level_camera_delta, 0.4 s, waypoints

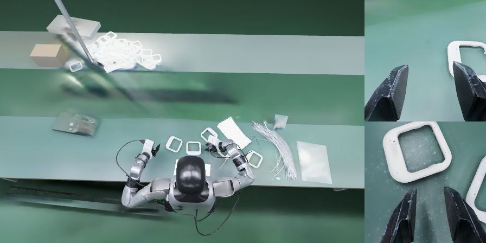R 142 1153 419, -71 68 18, 33 9 94, 28. L -166 1096 422, 36 46 81, 92 -2 -40, 43. Camera 1188, -1 89 46, 100 1 0

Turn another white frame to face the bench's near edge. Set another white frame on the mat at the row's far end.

R607489453511549500501 L569546525477503512499
